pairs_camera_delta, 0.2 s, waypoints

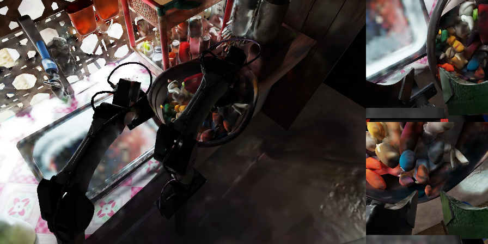R 137 -54 870, 5 17 98, 92 -39 2, 47. L -136 -19 886, 10 -14 99, 86 -49 -15, 55. Camera 941, 2 -55 -84

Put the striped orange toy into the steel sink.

R: position x=+2 y=-1 z=+3 rotation rx=+0.6 ry=-1.4 rz=-1.5 grip=-1 | L: position x=+13 y=-23 z=+7 rotation rx=+2.8 ry=+0.1 rz=-2.0 grip=-1
